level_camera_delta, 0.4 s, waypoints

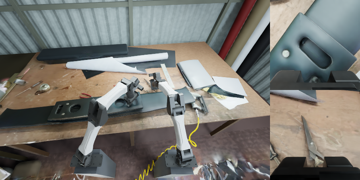R 172 853 710, -12 77 63, 98 0 19, 6. L -52 766 482, 14 98 15, 73 1 -68, 16. Camera 872, 0 77 63, 100 0 0

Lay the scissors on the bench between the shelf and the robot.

R499394506520500504494 L499501497500420501484
